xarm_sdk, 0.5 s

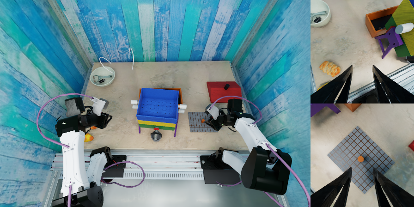R 226 -277 61, 36 34 -87, 71 -71 1, 43. L 194 289 191, 53 -28 -80, -37 -93 8, 44. Camera -108 22 852, 49 3 -87, 1 -100 -2
right.set_servo_cartesian([225.5, -276.6, 61.5, 179.2, -29.8, 45.3])
right.set_gripper_position(403)
left.set_servo_cartesian([193.9, 288.9, 190.9, 174.0, -36.6, -18.1])
left.set_gripper_position(413)

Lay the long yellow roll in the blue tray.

right.set_servo_cartesian([224.5, -274.6, 60.4, 179.6, -29.8, 45.1])
right.set_gripper_position(413)
left.set_servo_cartesian([193.4, 300.8, 189.7, 175.9, -36.6, -14.2])
left.set_gripper_position(415)
